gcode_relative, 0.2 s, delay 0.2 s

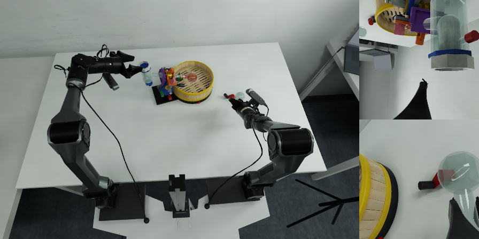R 367 -302 72, 76 -1 -65, -43 -76 -49, 20. L 464 152 274, 45 -74 -50, 85 52 0, 63. Camera -144 -4 924, 46 -1 -89, -6 -100 -1

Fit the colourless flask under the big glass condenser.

T1 G91 G1 X0.2 Y18.2 Z7.9 A6.7 B1.9 C-3.4 S6.0
T2 G91 G1 X0.0 Y0.0 Z0.0 A0.0 B0.0 C0.0 S63.8
